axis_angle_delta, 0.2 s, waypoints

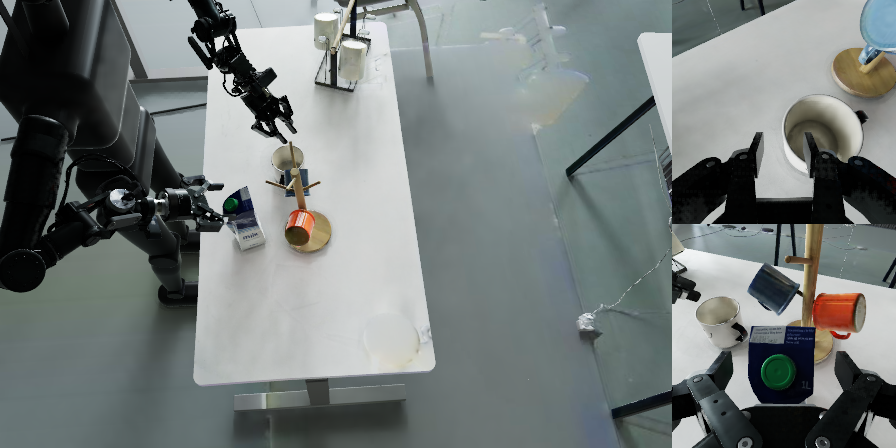R 320 -220 212, 79 32 -52, 37 -93 0, 89. L 456 43 118, 56 -43 -71, -60 -80 0, 40. Camera 562 -919 1443, 1 46 -89, 100 -3 0

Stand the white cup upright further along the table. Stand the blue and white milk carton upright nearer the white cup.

right position: 0.3 0.2 -0.3
left position: 0.3 -0.2 -0.3; rotation: -0.63 0.14 -0.77 0.1; gripper: 4.0
